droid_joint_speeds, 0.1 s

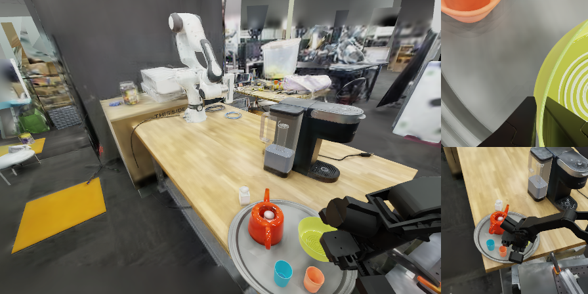R joints 53 113 67 -28 8 -19, 261 301 50, 27 12 -95, 91 -34 22, 1. Camera 154 648 528, 79 -36 -50, -43 -90 -4

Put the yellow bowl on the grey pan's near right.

[-0.02, 0.04, -0.06, 0.11, -0.01, -0.01, 1.00]
